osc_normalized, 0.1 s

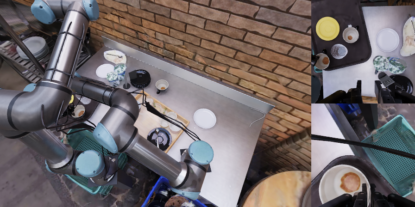R 354 469 61, 7 -18 -98, -37 91 -19, 8. L 558 279 405, 0 1 -100, 79 -62 -1, 27. Camera -188 -47 1000, 51 -3 -86, -9 -100 -2

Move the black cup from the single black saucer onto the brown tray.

[0.000, 0.000, 0.000, 0.000, 0.000, 0.000, 0.40, 0.000, 0.000, 0.000, 0.000, 0.000, 0.000, 0.40]
